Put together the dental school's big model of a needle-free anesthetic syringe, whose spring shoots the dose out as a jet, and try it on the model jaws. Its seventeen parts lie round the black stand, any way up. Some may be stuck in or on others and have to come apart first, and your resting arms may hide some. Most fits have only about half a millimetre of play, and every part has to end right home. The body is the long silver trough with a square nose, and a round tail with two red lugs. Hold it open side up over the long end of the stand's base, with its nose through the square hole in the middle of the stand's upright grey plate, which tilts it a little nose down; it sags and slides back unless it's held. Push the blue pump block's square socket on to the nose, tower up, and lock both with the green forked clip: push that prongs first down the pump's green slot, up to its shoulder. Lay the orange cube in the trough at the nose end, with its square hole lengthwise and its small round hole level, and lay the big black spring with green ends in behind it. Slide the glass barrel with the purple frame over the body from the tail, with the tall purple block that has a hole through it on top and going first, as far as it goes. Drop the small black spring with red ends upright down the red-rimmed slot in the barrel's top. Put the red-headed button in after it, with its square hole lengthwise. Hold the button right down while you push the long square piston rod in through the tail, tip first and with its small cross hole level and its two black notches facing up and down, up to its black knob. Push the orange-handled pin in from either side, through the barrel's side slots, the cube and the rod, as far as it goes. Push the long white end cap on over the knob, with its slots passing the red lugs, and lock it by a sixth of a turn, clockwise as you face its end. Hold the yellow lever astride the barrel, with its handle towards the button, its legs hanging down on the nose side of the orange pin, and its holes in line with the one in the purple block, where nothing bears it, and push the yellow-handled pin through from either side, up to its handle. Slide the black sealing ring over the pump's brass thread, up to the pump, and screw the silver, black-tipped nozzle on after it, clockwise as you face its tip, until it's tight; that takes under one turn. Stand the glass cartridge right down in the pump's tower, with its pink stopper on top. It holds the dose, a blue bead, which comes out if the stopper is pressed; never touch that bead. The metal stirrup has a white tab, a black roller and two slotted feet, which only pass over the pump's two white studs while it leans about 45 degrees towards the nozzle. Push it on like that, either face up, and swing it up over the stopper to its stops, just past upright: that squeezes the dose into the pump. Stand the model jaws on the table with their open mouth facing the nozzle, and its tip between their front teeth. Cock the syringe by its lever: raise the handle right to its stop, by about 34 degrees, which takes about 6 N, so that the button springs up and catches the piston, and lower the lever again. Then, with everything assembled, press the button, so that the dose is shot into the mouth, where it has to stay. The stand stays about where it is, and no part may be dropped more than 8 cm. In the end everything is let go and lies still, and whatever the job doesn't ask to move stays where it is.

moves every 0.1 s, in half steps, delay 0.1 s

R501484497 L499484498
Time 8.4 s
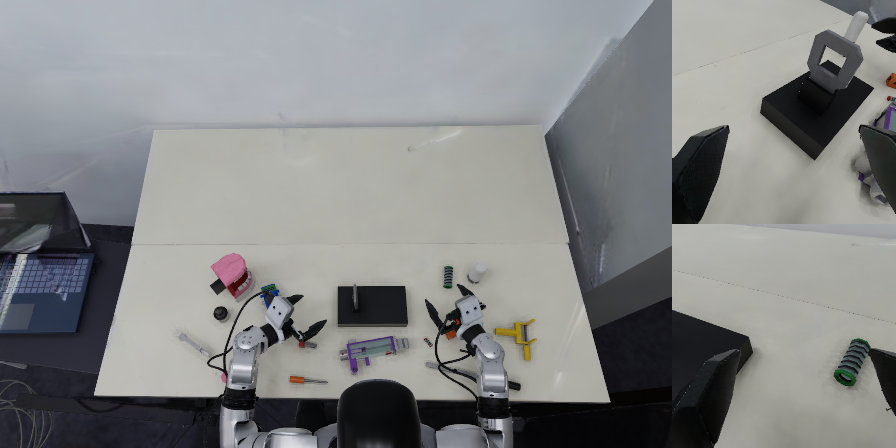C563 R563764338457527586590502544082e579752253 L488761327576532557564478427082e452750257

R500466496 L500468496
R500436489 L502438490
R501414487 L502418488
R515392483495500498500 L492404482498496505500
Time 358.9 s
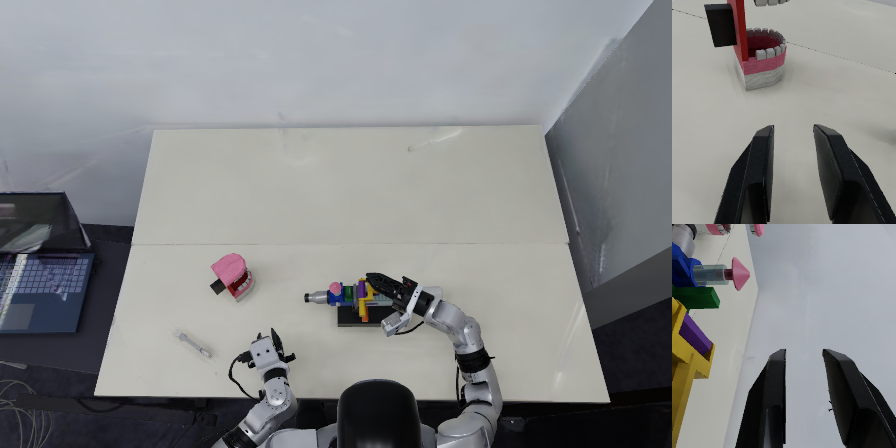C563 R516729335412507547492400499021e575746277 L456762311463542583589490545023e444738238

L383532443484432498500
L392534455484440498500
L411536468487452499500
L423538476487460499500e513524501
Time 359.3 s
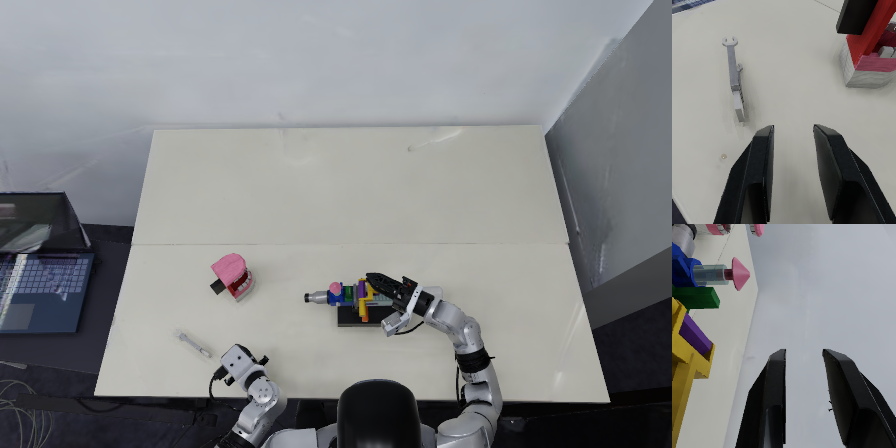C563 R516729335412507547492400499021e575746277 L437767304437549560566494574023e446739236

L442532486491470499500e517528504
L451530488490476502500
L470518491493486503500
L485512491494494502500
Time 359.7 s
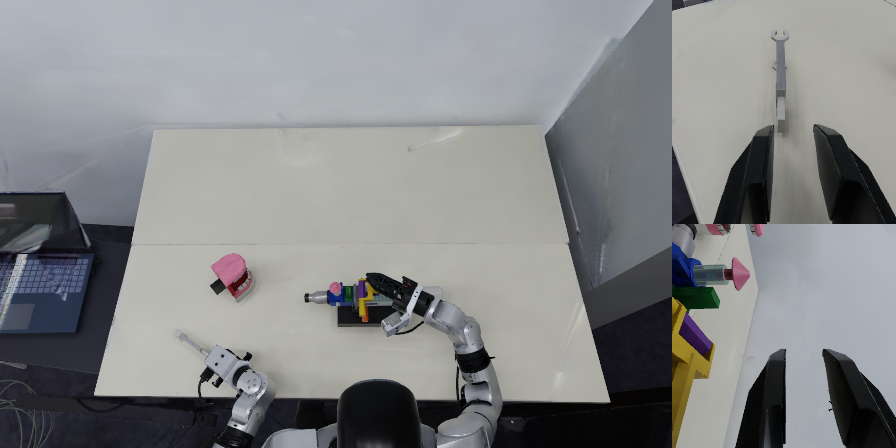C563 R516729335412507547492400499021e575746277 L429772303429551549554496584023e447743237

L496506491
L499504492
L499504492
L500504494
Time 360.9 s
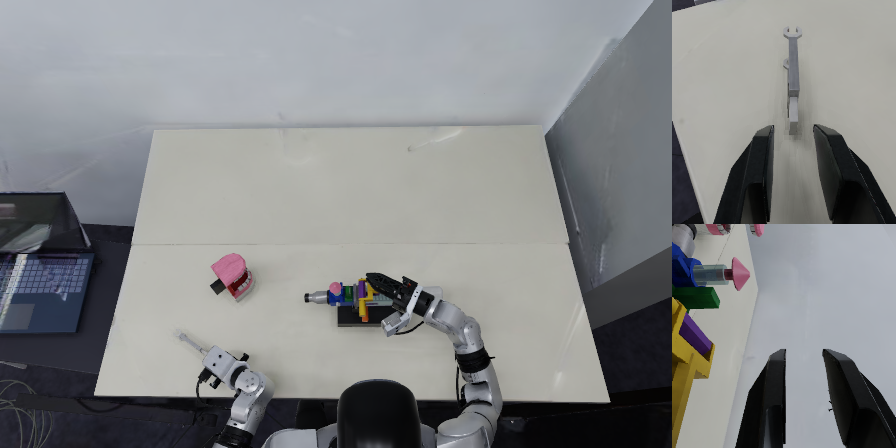C563 R516729335412507547492400499021e575746277 L427774302427551546553499585023e448743238

L485518511
L488516512
L488514512
L491510508
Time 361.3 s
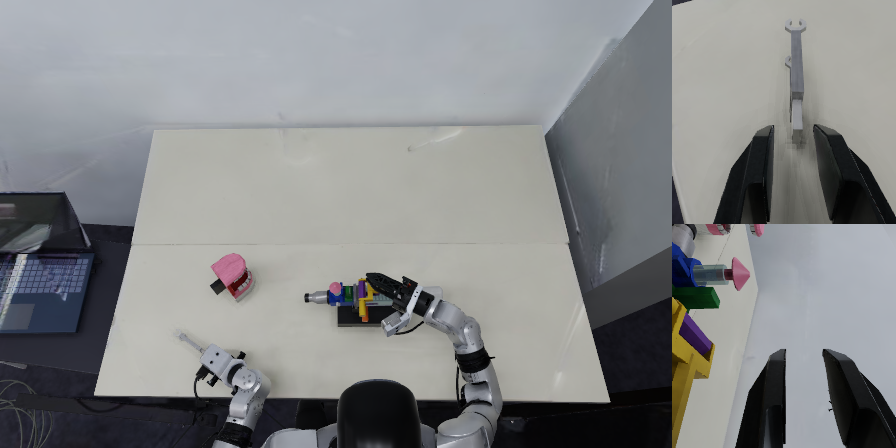C563 R516729335412507547492400499021e575746277 L424777303427551545552499585023e448745239

L493508509
L493508509
L491510510
L491510510
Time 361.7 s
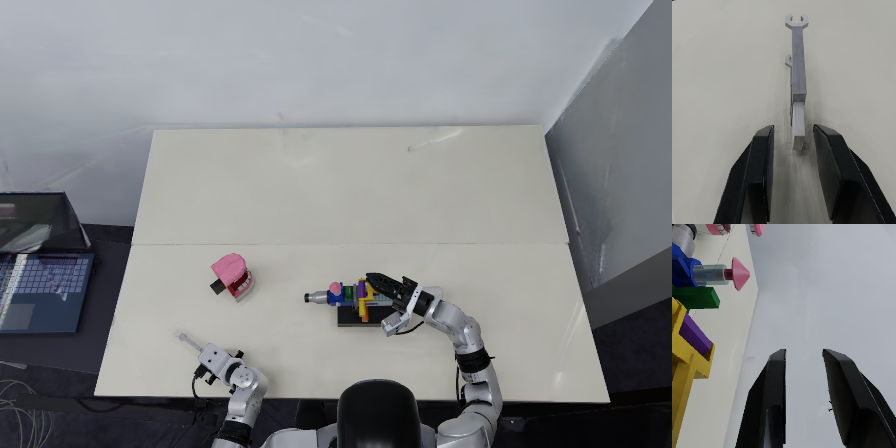C563 R516729335412507547492400499021e575746277 L423779304427551545553499585023e449745240

L495506509
L498500505
L500498504
L500498504
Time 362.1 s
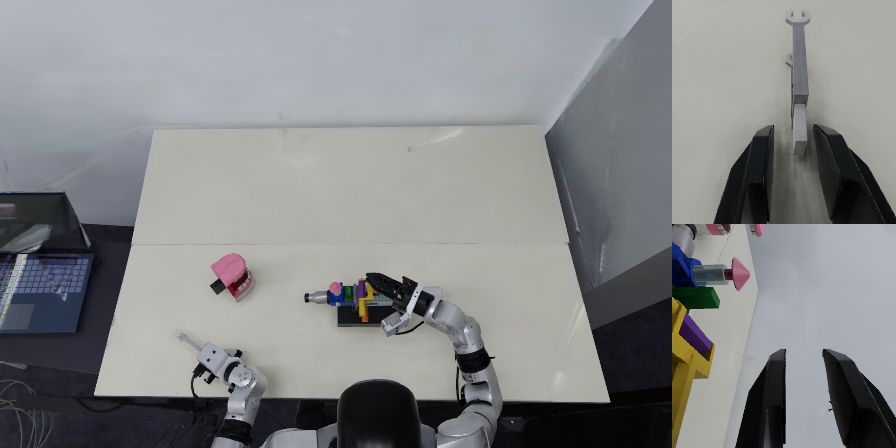C563 R516729335412507547492400499021e575746277 L422780305427551545553500585023e449746240

L500498504
L500496504
L500498504
hold
hold
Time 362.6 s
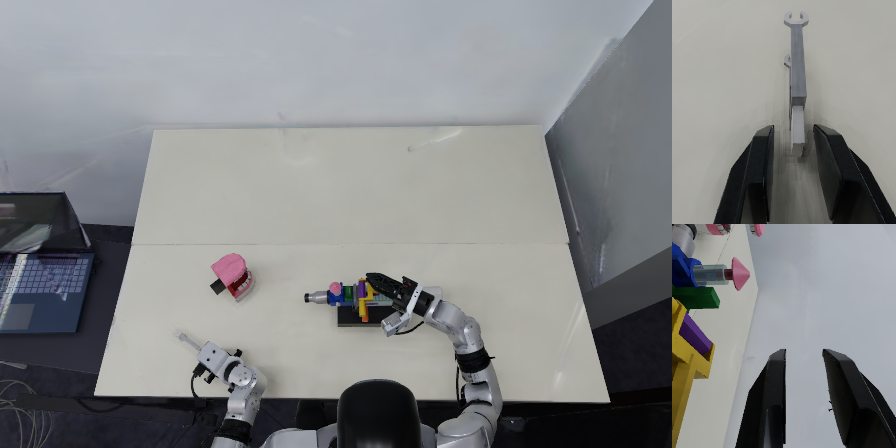C563 R516729335412507547492400499021e575746277 L422780306427551546553499585023e449746241

L500500500498502501477
L500500500498502501477
L500500500500500500489
L502500499500500500495
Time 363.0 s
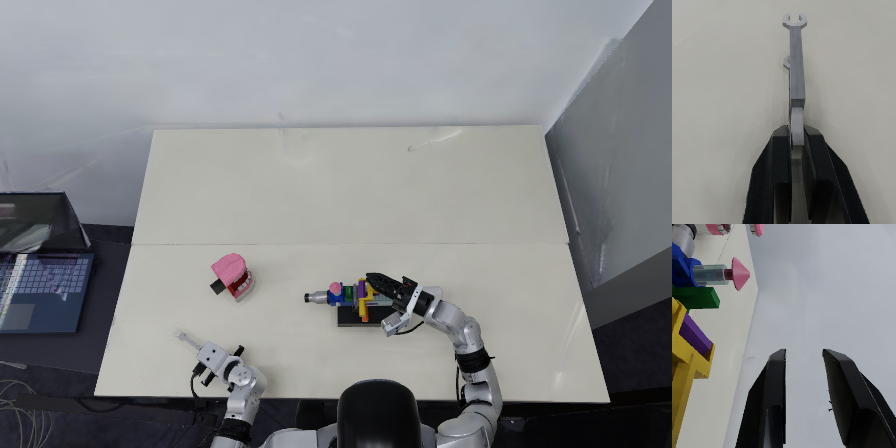C563 R516729335412507547492400499021e575746277 L422780306427551546553499585006e448745241

L501500497500500500495
L502500499500500500495
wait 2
L500490500
L500480500
L500472500
L498470501
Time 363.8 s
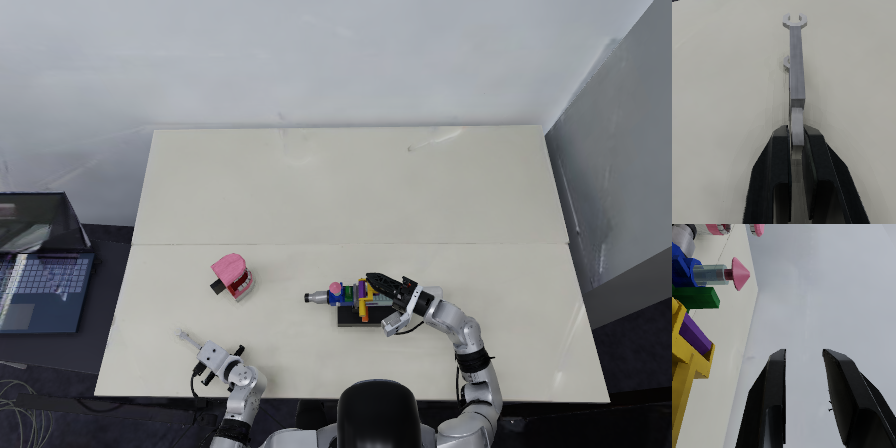C563 R516729335412507547492400499021e575746277 L423777306428551547554499584006e448745240

L498480501
L497490499
L497496499
L497498499
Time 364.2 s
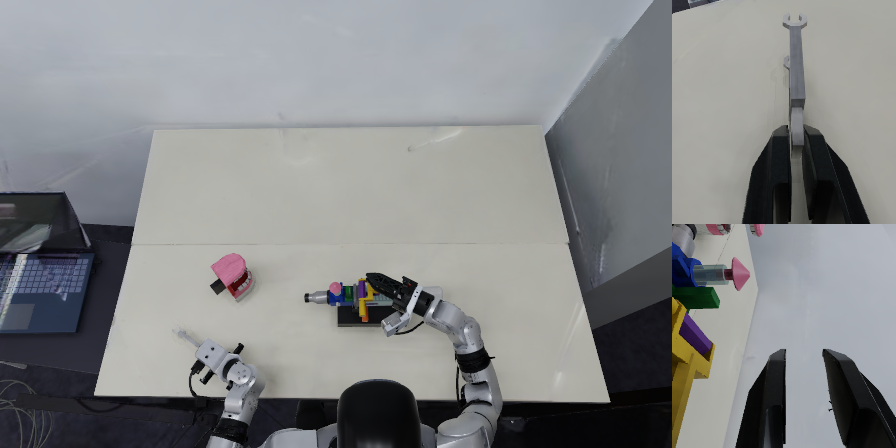C563 R516729335412507547492400499021e575746277 L423775306428551547554498584006e447743241

L497498499
L497498499
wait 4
R505510491502502504500 L514488503506502504495
R510520483503502507500 L528476505515506509495
R516530467507502517500 L550456516523510523495
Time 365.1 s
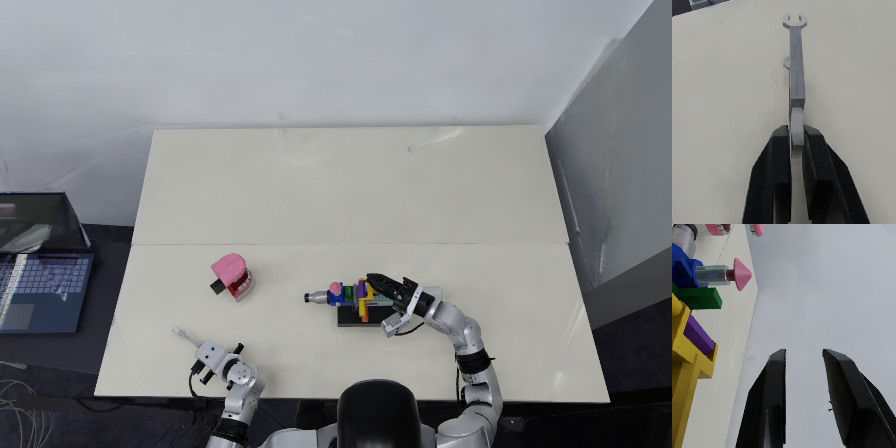C563 R517731334413505548494400500021e575748274 L424773306427548549554497584006e448744240

R521534457512500523500 L565446520527514534495
R518532451512498523500 L572436532531522552495
R514524451510496519500 L575432538530526566495
R510518461505498513500 L569438540527534573495e528530505
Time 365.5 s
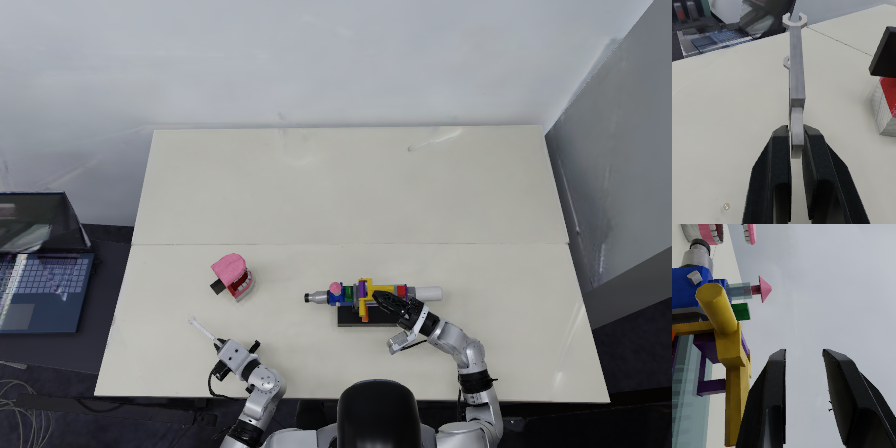C563 R521737326413490548508400495021e575752265 L435763311424518562564500577006e451748241

R506516469504498509500 L563446536521540576495e520518500
R501506482 L556454535517548575495
R498504490 L554458536513552573495
R498502496 L551466533508556570495
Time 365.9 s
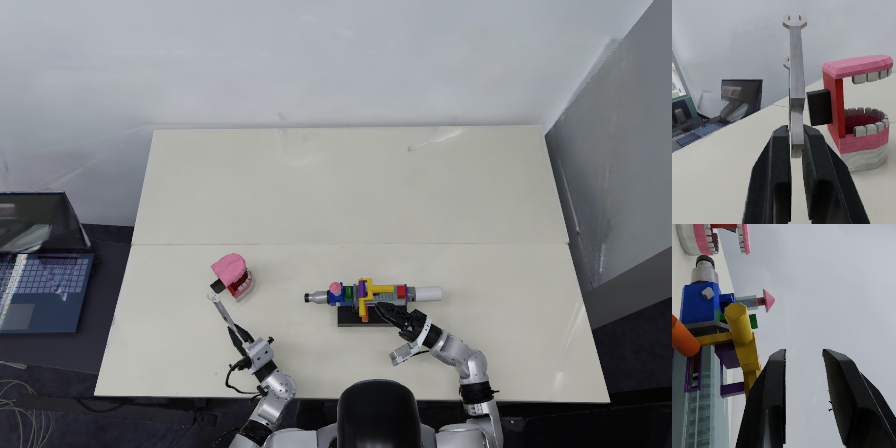C563 R522738323413486547512401493021e575753260 L443754318443480580576525561006e451748242

R498504496 L549472529505558568495
R498504496 L547476528501560565495
R498504496 L544478527498560562495
R498502496 L538480523493560561495
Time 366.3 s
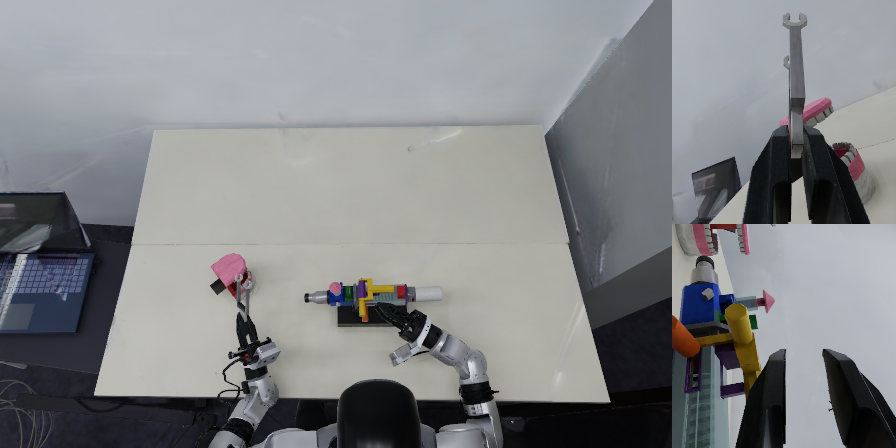C563 R522739323413486547512401493021e575753260 L450748323486463592576556534006e445741245

L535484522492560562495
L532486519492558562495
L529488518489556561495
L526492515488554564495
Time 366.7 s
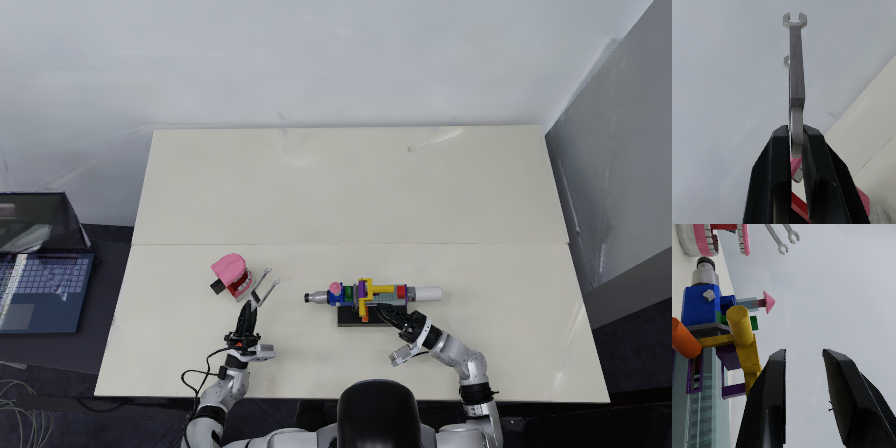C563 R521739322413486547512401493021e575754260 L456744327533471590555583507006e440732251

L523492514488552564495
L523494512489550567495
L521496513488548570495
L521498513492542573495
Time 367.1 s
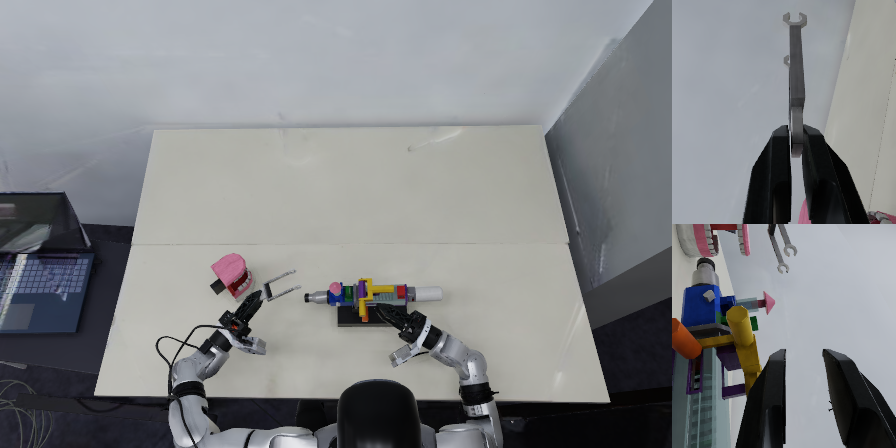C563 R521739322413486547512401493021e575754260 L462740331568495573516598492006e439725261

L520502511493540575495
L526506511496534573495
L529506512502528571495
L543514510503520564495
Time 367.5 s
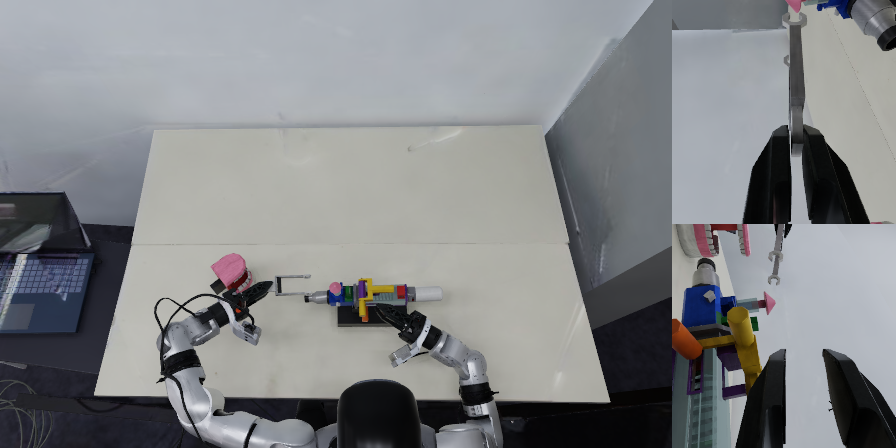C563 R521739322413486547512401493021e575754260 L467738334578528556470595494006e440719270

L557510511508516560495
L561508511506508545495
L564504512507502536495
L550506509503498518495
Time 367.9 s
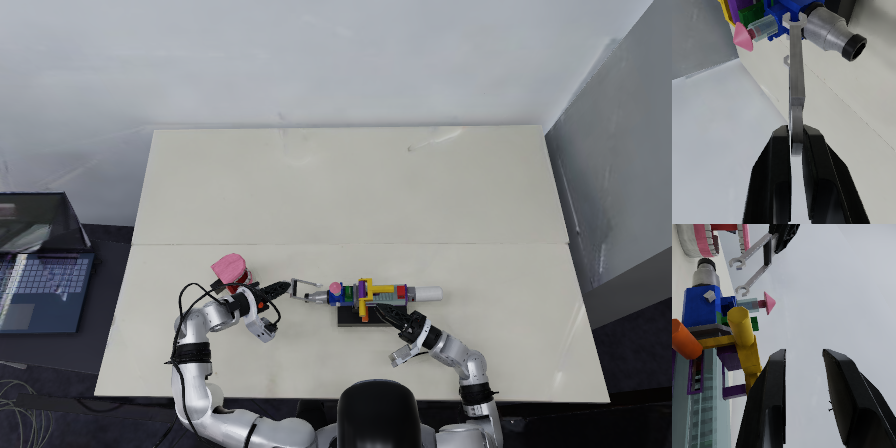C563 R521739322413486547512401493021e575754260 L477743334568553550439579499006e441717271

L538506508502498506495
L518502507
L511496506
L506490504
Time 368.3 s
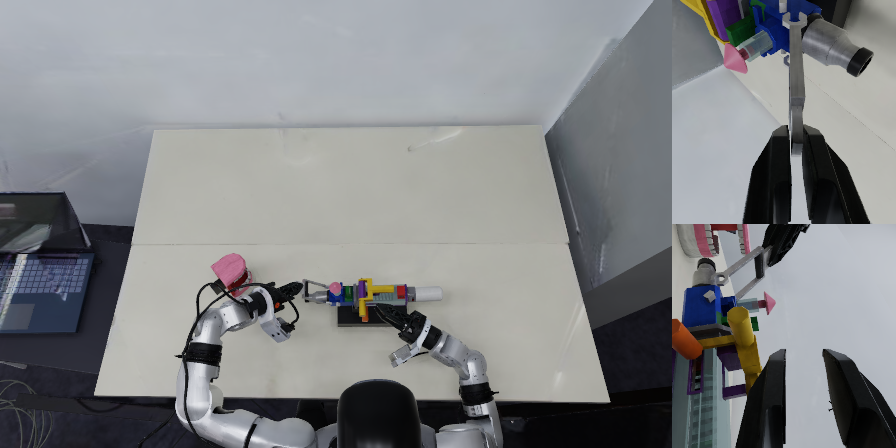C563 R521739322413486547512401493021e575754260 L481744335565556551435576499006e440717271

L506490504502500495495
L506490504502500495495
L506488504502500495495
L506488504502500495495
L506490504502500495495
L506490504
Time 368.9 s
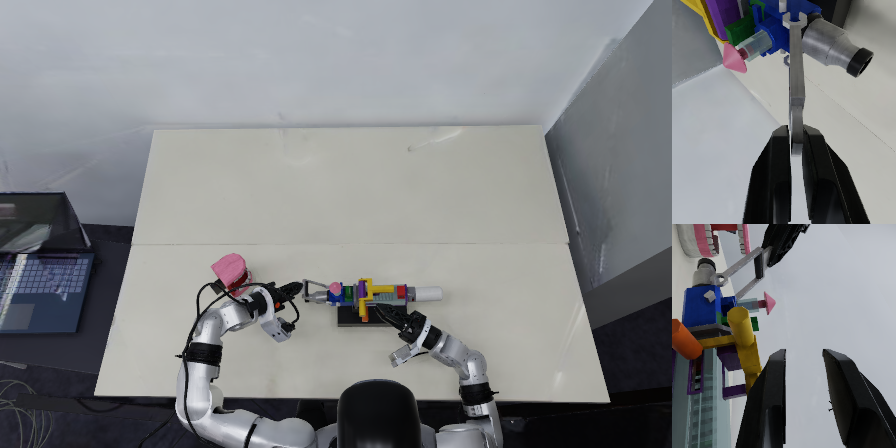C563 R521739322413486547512401493021e575754260 L481744335565556551436577498006e440718271

L505492502
hold
L494504500
L494504500
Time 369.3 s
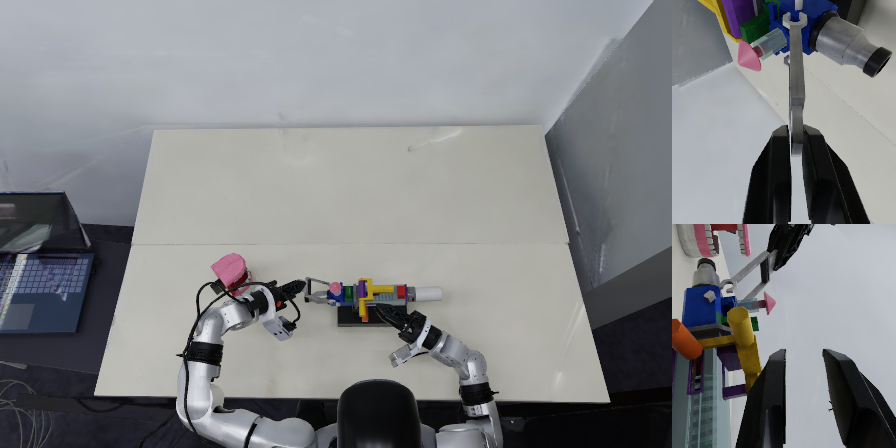C563 R521739322413486547512401493021e575754260 L482743335567553551438579500006e441718271

L494504500
L496508500
L497510499
L502512499
L506510500
L506506500
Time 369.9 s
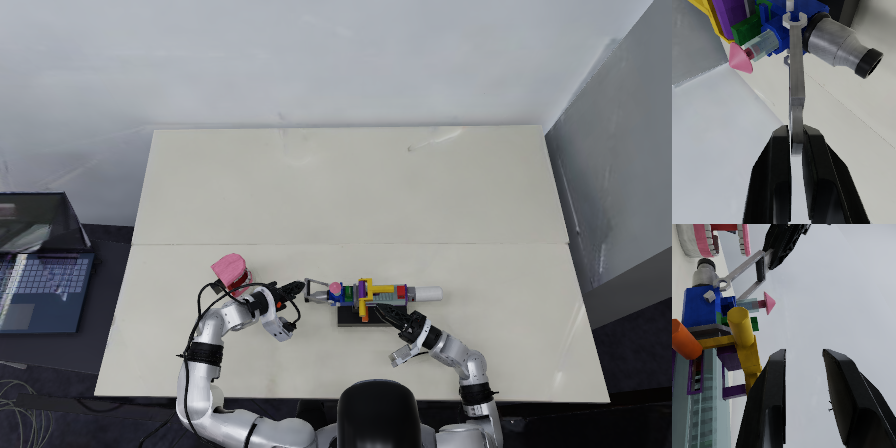C563 R521739322413486547512401493021e575754260 L482744335566554552437578499006e441718271

L506504500
L504504500
L503504501
hold
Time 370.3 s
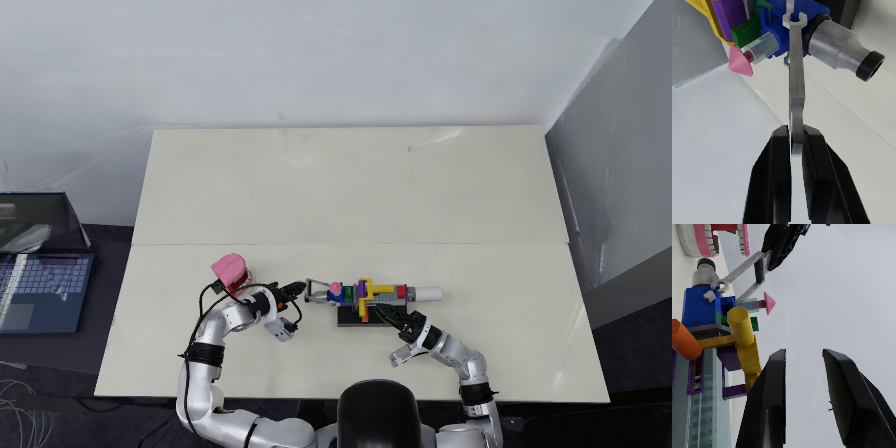C563 R521739322413486547512401493021e575754260 L483745335566554552437578500006e441718271

hold
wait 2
L502500499
L506498498499500498495
L506500498
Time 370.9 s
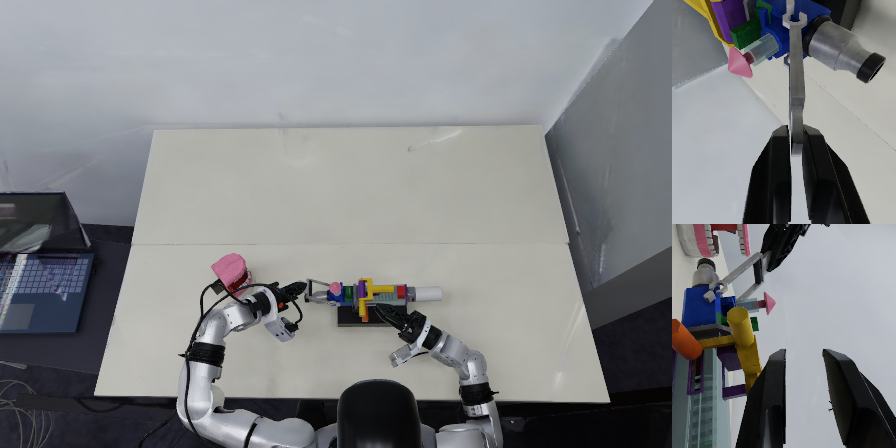C563 R521739322413486547512401493021e575754260 L483745335567554552437578500006e441718271

L506500500
L506502500
L506502500
L508504499
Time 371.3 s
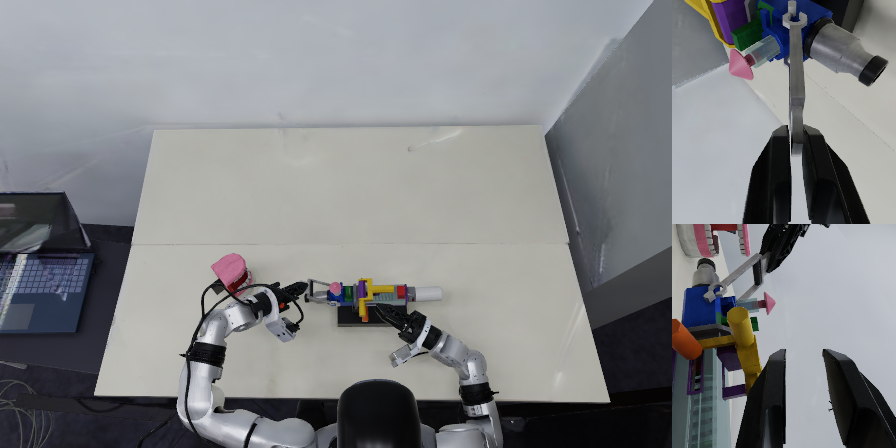C563 R521739322413486547512401493021e575754260 L484745335567554552438578500006e441719271

L511506500
L511510500
L511510500
L511508500
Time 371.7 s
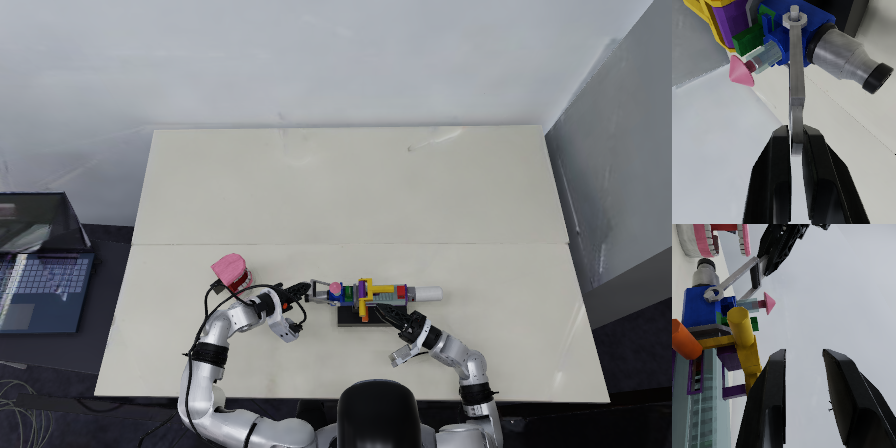C563 R521739322413486547512401493021e575754260 L485746335567553552438579499006e441720271

L511508500
L506506500
L502504499
L500500500
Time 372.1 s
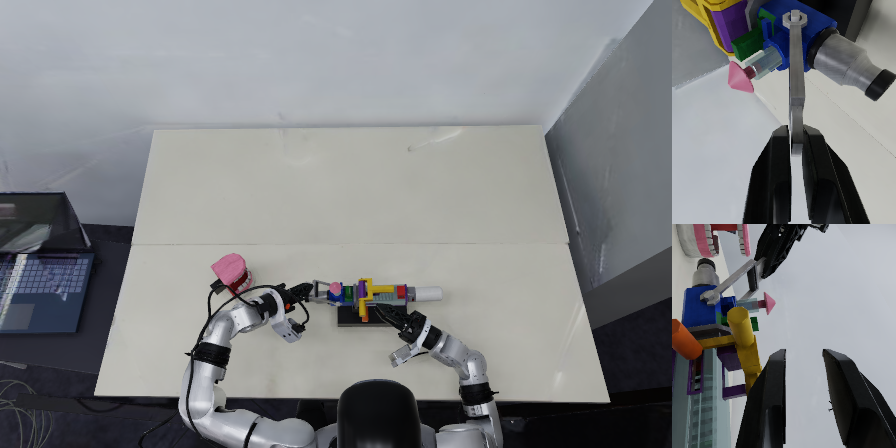C563 R521739322413486547512401493021e575754260 L486747335567553552438579500006e441720271

hold
L499500498
hold
L504496498499500509506
L506492500501500517500
L508490499500500522500
L510490498499498522500
L511490500499498522500
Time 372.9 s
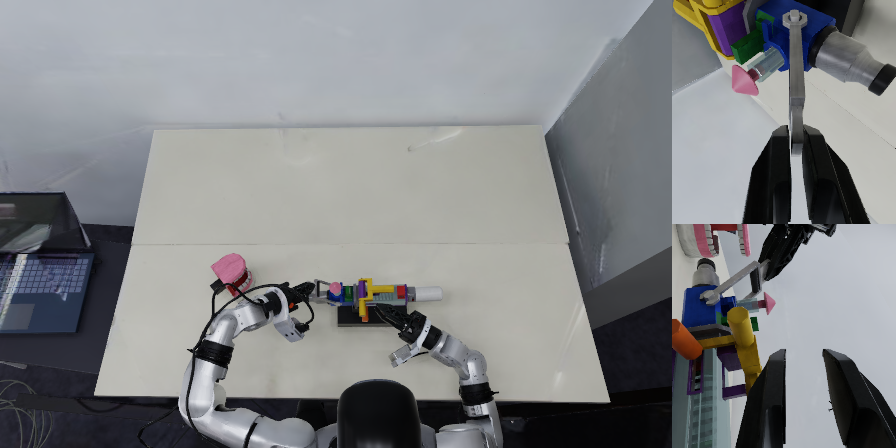C563 R521739322413486547512401493021e575754260 L488745335561560552430571500006e441719273

L510492498499498522500
L511492500499500522500
L513492499499500522500
L511494500499498522500
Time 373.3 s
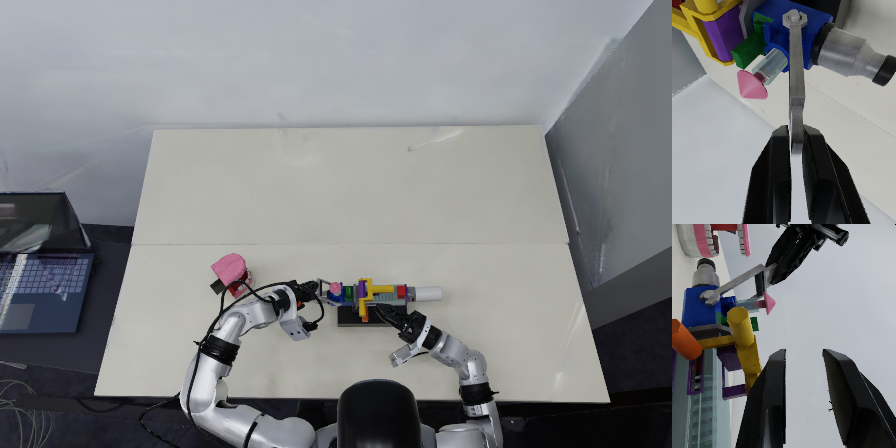C563 R521739322413486547512401493021e575754260 L490744335552568552421561500006e442717275

L513494499499498522500
L511494500499498522500
L511494500499500522500
L511494500499500522500
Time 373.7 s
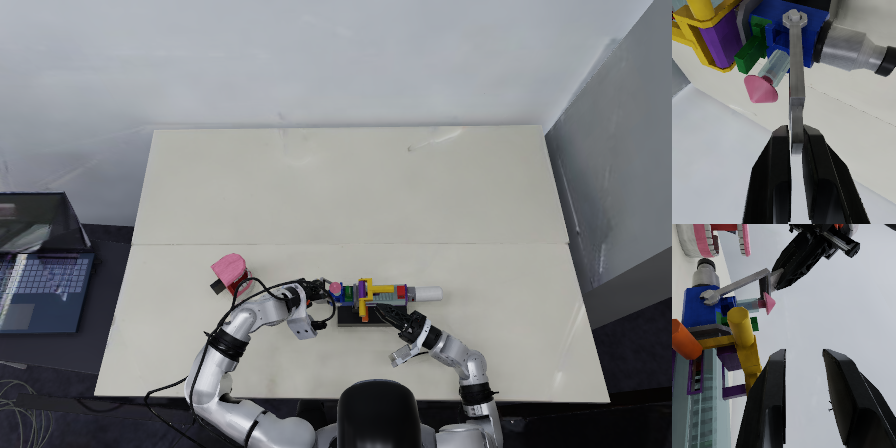C563 R521739322413486547512401493021e575754260 L492742336542574552413550499006e444715279

L513494499499500522500
L513494499499498522500
L513496499500498522500
L514496498500500522500
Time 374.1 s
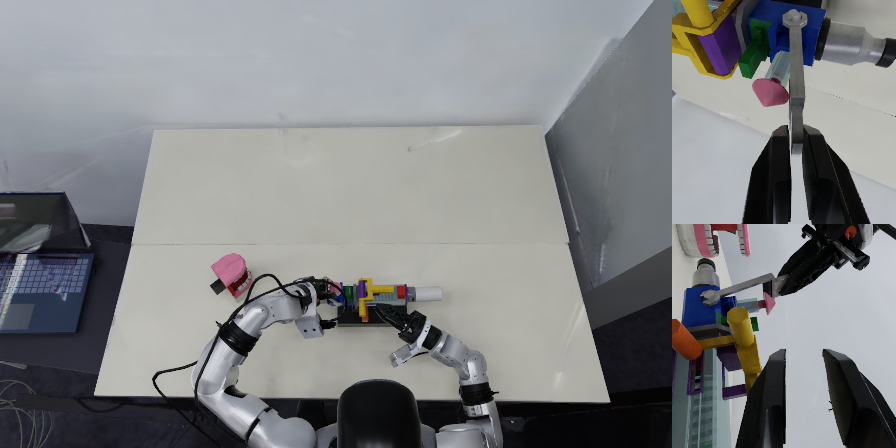C563 R521739322413486547512401493021e575754260 L494741336532580552407538499006e447714283

L513496499500500520500
L513496501500500520500
L513496501500500520500
L511498500500500515500
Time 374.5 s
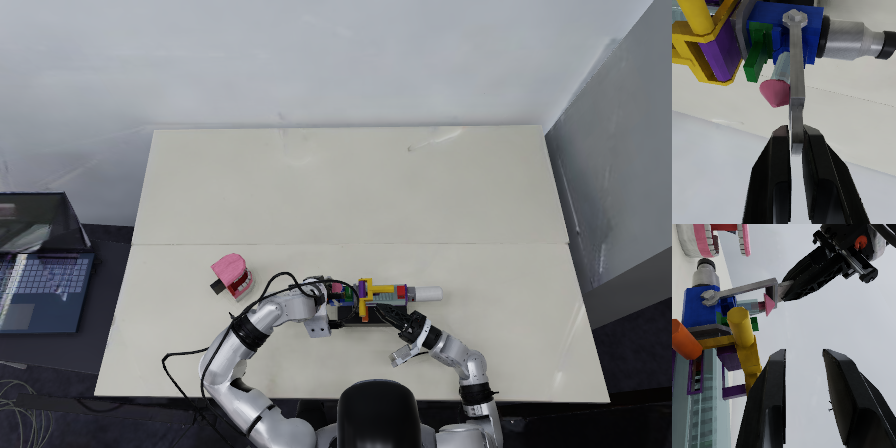C563 R521739322413486547512401493021e575754260 L496740336522583552404526499006e451713286

L513498499499500513500
L514498498498500516500
L513498499500500515500
L513500501499500513500
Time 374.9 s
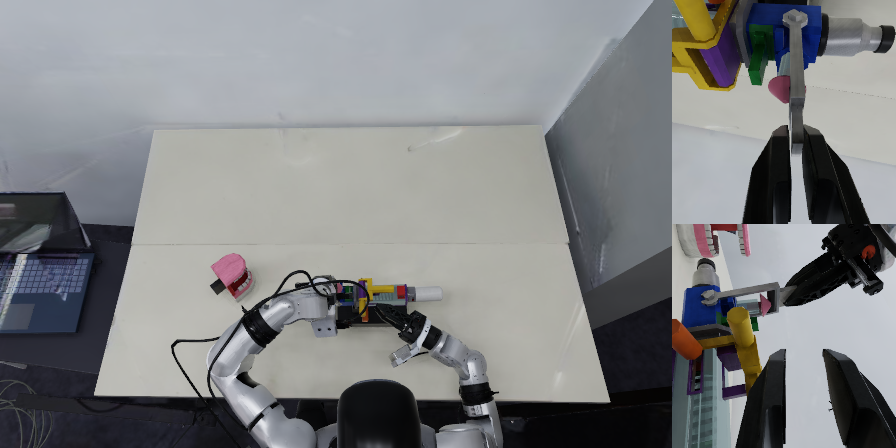C563 R521739322413486547512401493021e575754260 L498740336514585552402517498006e454711289

L517500499500500515500e521472513
L515500500500500515500e520468511
L517504499499500513500
L517504499497500514500
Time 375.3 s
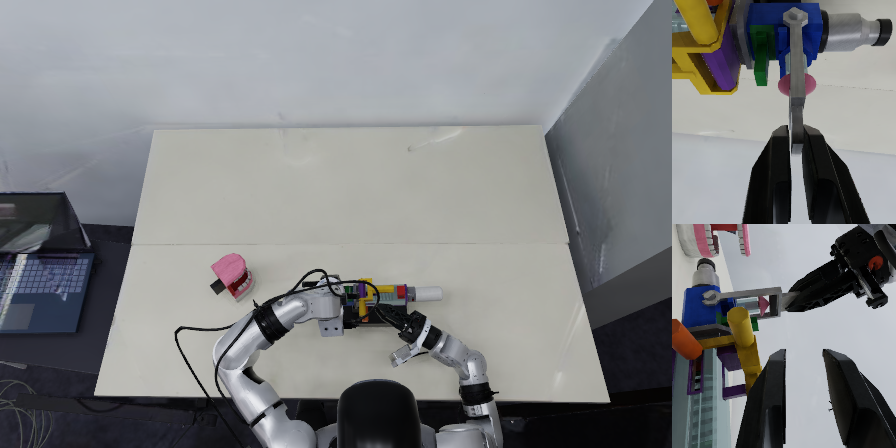C563 R521739322413486547512401493021e575754260 L500739336506585552400509498006e457707292

L515502500499502513500
L510502498499502507500e513480505
L508502499e504482500
L507502497
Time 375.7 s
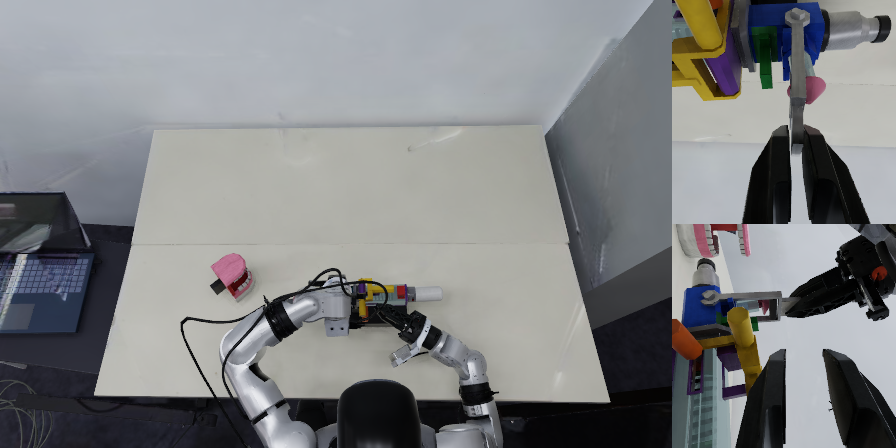C563 R521739322413486547512401493021e575754260 L501739336501586552400502498006e460706293

L506502498
L506502498
L506500498
L506500498
L504502498
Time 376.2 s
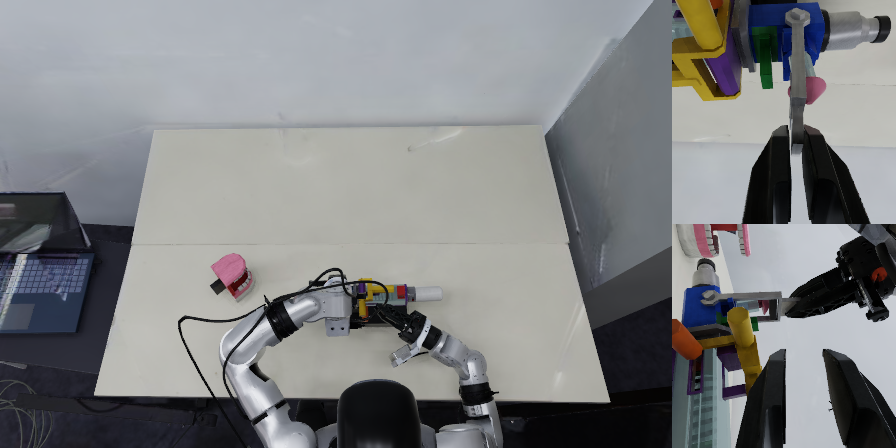C563 R521739322413486547512401493021e575754260 L501739336501586552400502497006e460704293

L504500498
L504500498
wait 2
L500500500500500500514
L496498500500498500512
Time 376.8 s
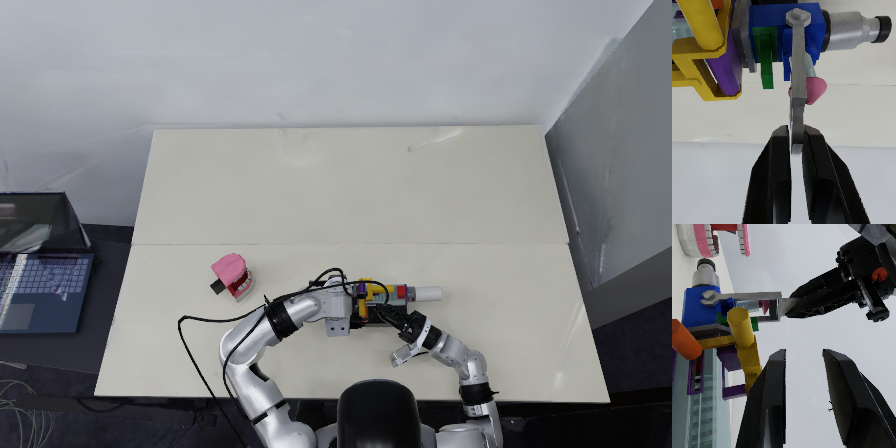C563 R521739322413486547512401493021e575754260 L502740336503586551400504499010e460704293

L490498502502498504506
L487496505502496506500
L487496505502496506500
L487496505503494503500
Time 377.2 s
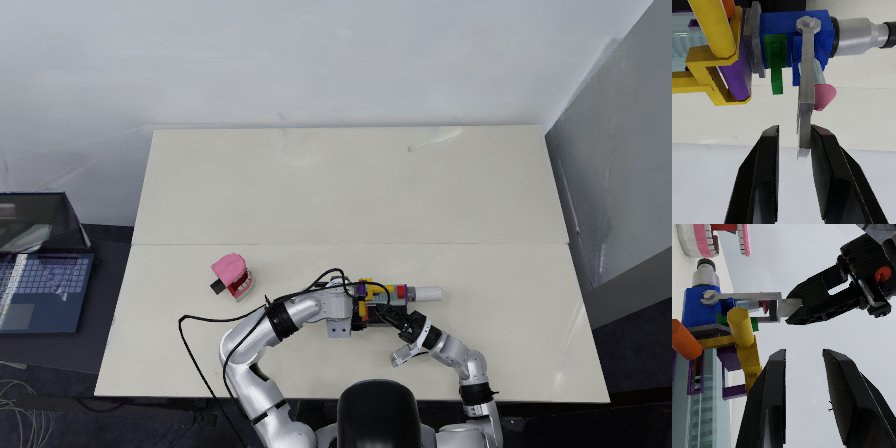C563 R521739322413486547512401493021e575754260 L503740335504586550400504500017e460704293

L487496505503494503500
L487494505503496503500e498490496
L490496507e498490496
L493498505
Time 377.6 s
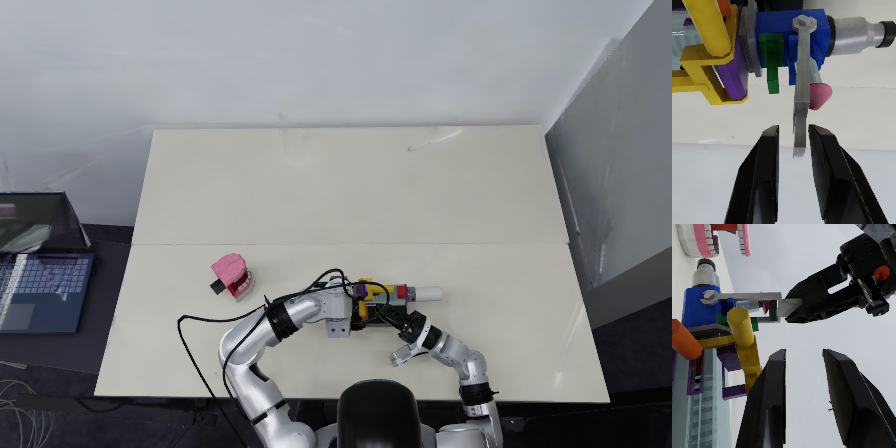C563 R521739322413486547512401493021e575754260 L501739335501586552400502499017e460704293

hold
hold
hold
L497482499500500500540
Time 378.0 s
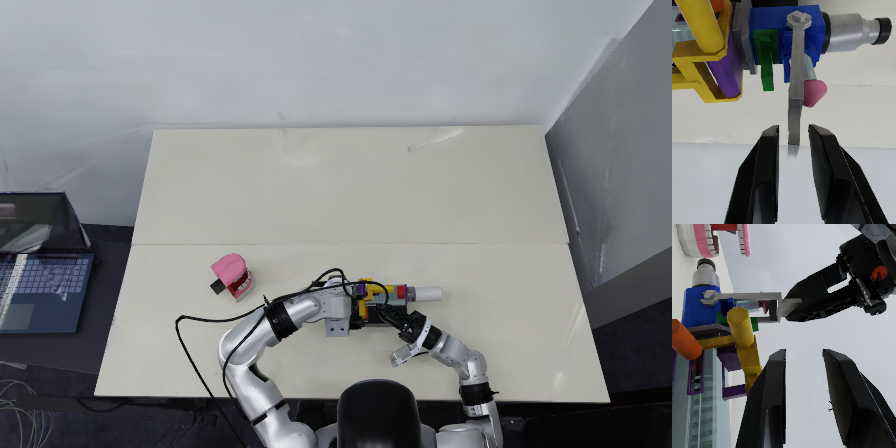C563 R521739322413486547512401493021e575754260 L501740336501586551400503498017e460703292

L497466499500500500540
L494452511501496497530
L491448525506494493511
L470468552521482478500e482490484
